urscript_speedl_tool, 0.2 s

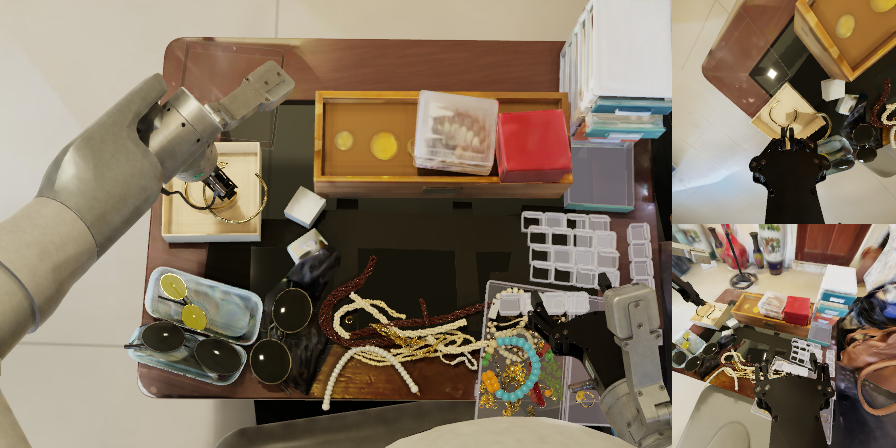R 257 1071 173, -22 54 81, 97 2 26, 69. L -153 1175 342, 3 99 15, 70 9 -71, 6. Camera 1272, 0 97 23, 100 0 0

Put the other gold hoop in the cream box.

speedl(in_tool([0.000, 0.000, 0.000, 0.00, 0.00, 0.00]), a=5) # right
rq_move(0) # right
speedl(in_tool([-0.020, -0.080, 0.045, 0.02, 0.02, -0.13]), a=5) # left
rq_move(255) # left
